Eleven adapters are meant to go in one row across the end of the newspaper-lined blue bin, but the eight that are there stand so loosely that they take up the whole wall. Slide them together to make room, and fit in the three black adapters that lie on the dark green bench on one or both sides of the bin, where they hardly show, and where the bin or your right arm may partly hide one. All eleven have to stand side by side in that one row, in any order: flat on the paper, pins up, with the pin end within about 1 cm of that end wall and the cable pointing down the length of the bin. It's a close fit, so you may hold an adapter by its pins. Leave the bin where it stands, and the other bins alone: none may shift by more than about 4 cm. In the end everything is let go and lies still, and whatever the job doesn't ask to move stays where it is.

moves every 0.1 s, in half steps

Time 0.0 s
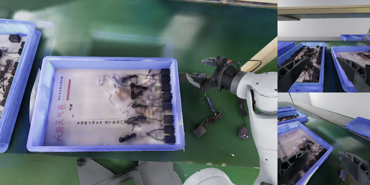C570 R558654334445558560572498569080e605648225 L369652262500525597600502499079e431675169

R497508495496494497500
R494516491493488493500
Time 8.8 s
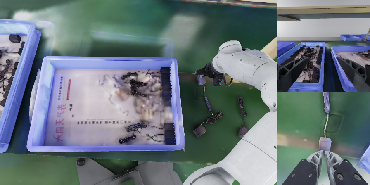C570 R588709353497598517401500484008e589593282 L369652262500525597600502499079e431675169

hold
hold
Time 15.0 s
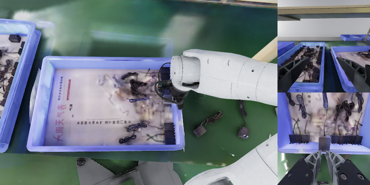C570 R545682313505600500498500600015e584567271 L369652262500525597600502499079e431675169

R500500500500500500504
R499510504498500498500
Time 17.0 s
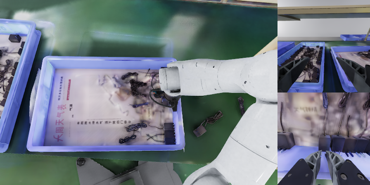C570 R548707318518598501494500600015e573580287 L369652262500525597600502499079e431675169

hold
R500500500500500500504
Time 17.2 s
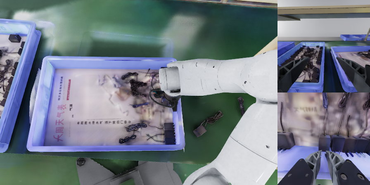C570 R548707318518598501494500600015e573580287 L369652262500525597600502499079e431675169

R500500500500500500514
R500498500500500500510
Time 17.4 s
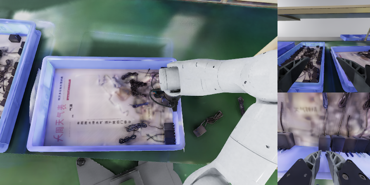C570 R548707318518598501494500600021e573580287 L369652262500525597600502499079e431675169

R498490500500500500506
R498480500
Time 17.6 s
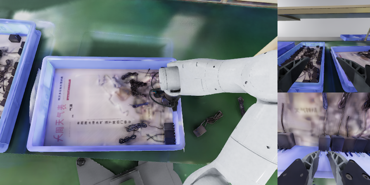C570 R548706318517598501494500600024e573580287 L369652262500525597600502499079e431675169

R494448499
R492420499
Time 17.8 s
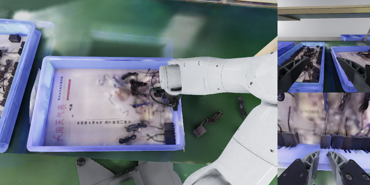C570 R547700317517598499495502600024e574576284 L369652262500525597600502499079e431675169

R505412485502488511500
R524420468503478519500
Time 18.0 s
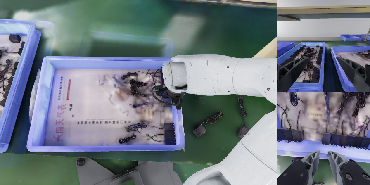C570 R548692315513599501488501599024e579571278 L369652262500525597600502499079e431675169

R552458436498470522511
R571488421496462520511
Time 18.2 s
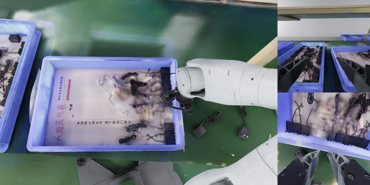C570 R554689309506600502474500597030e586567268 L369652262500525597600502499079e431675169

R587516402493460517516
R591526401493458515510e536478415
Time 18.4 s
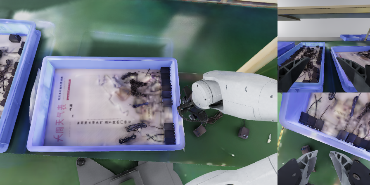C570 R562691299499600500458500591040e591565259 L369652262500525597600502499079e431675169

R589526402491466517511e520480433
R582520409488474522506
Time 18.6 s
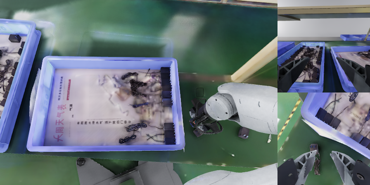C570 R570694289492600495446500584046e593563253 L369652262500525597600502499079e431675169

R562512438489486516500
R545506465492496509500
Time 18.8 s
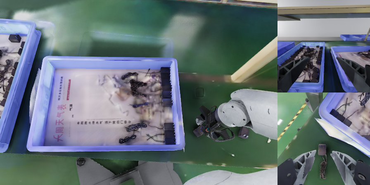C570 R575695284487599491443500582047e593562250 L369652262500525597600502499079e431675169

R519502487
R509500497
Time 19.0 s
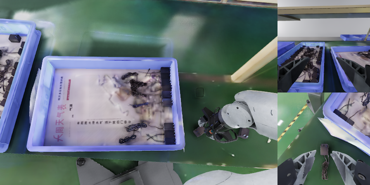C570 R577695283486598490443500582047e593562250 L369652262500525597600502499079e431675169

hold
hold
R500510500500500500495
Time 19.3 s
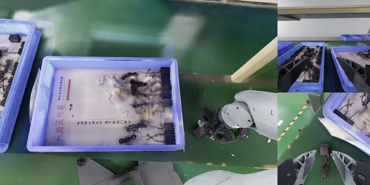C570 R577695283486599490443500582047e593563250 L369652262500525597600502499079e431675169

R496522501500500500495
R490546498500502500485
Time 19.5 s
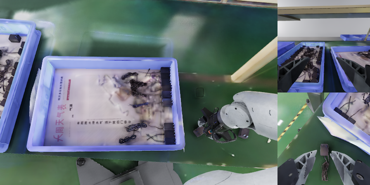C570 R577698283486599491443500582041e595565252 L369652262500525597600502499079e431675169

R487562496500502500488
R487556492498500502493
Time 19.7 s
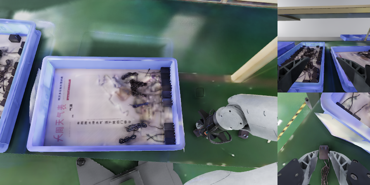C570 R576704282486599491443500582033e597569255 L369652262500525597600502499079e431675169

R489542492
R494524497
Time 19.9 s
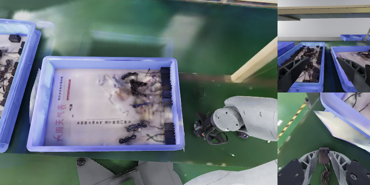C570 R575708282486599490443500582032e599572256 L369652262500525597600502499079e431675169

R496512497
R498504502500500500476
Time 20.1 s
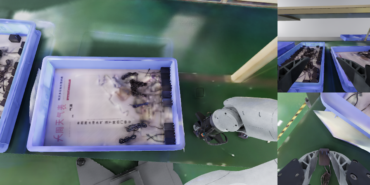C570 R575708282486598490443500582027e599573257 L369652262500525597600502499079e431675169

R498502502500500500476
R500500502500500500487
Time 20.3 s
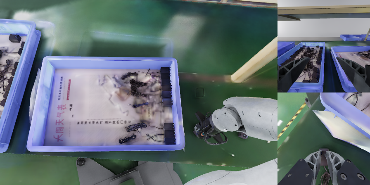C570 R575708282486598490443500582014e599574257 L369652262500525597600502499079e431675169

R500500500500500500495
R500500500500500500495
R500500500500500500495
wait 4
R500492500
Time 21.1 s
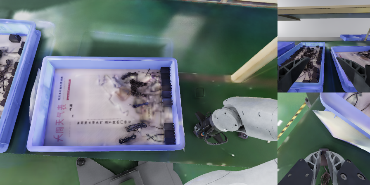C570 R575708282486598490443500582015e599573257 L369652262500525597600502499079e431675169

R500484500
R500466500502494498490
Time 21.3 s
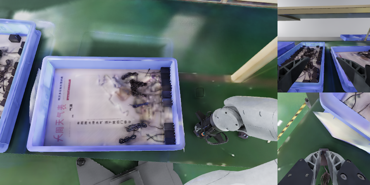C570 R575706282486599490443500582015e598571256 L369652262500525597600502499079e431675169

R500452500502488498490
R500450502503468496504
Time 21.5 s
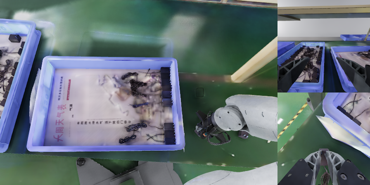C570 R575702282487599490437500578015e596567254 L369652262500525597600502499079e431675169

R499454504505452495500
R495462505509440497500
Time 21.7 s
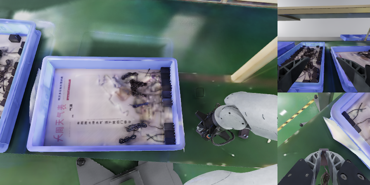C570 R575698282490599489427500568015e594565253 L369652262500525597600502499079e431675169

R495466505509434497490
R495470503509436497490
